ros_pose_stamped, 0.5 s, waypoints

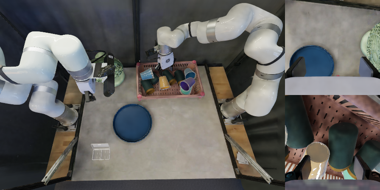R 267 -125 98, -27 -15 -95, 48 -88 0, 76. L 22 280 328, 7 11 -99, 99 8 8, 89. Camera -278 56 883, 43 -1 -90, -4 -100 -1
right_pose: {position: {x: 0.2665, y: -0.1245, z: 0.0982}, orientation: {x: 0.957, y: 0.244, z: -0.153, w: 0.038}}
right_gripper: {position: 0.0755}
left_pose: {position: {x: 0.0219, y: 0.2797, z: 0.3280}, orientation: {x: -0.676, y: -0.734, z: -0.064, w: 0.010}}
left_gripper: {position: 0.0888}

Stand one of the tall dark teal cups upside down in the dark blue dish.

right_pose: {position: {x: 0.2967, y: -0.1280, z: 0.0780}, orientation: {x: 0.958, y: 0.236, z: -0.155, w: 0.039}}
right_gripper: {position: 0.0744}
